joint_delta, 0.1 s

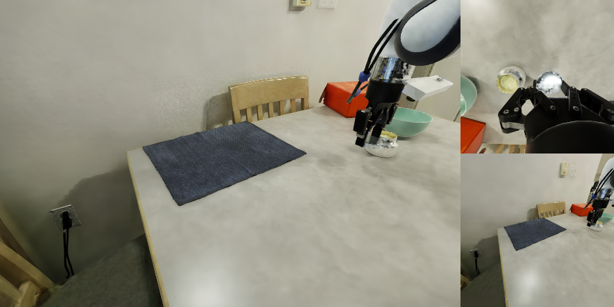R joints 8 25 -4 -124 3 148 -2, 560 34 73, -2 0 -100, -2 100 0, 63. Camera 259 627 360, 76 -40 -51, -48 -88 -1

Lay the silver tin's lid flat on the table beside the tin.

R513566504521505551528460
